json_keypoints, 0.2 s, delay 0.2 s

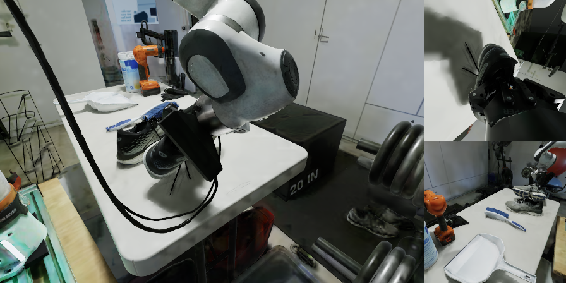R 381 -167 128, -16 81 -56, -33 50 80, 20. Camera 134 -600 403, 58 63 -51, 73 -69 -3
{"arm": {"points": [399.5, -264.0, 195.7, 387.3, -176.5, 112.1, 374.2, -156.9, 143.9]}}

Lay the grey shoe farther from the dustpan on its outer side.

{"arm": {"points": [384.4, -280.1, 152.0, 383.0, -172.2, 98.6, 377.3, -165.2, 116.6]}}
